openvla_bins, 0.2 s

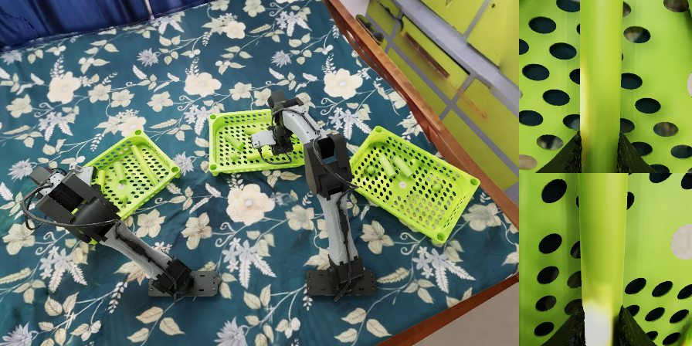R 57 -78 1102, -14 42 89, -23 -89 39, 21. L -546 83 1051, 2 12 99, 99 -13 0, 21. Camera 966, -2 -48 -88

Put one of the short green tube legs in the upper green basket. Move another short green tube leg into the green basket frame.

128 128 128 128 128 128 0 128 128 128 128 129 127 0
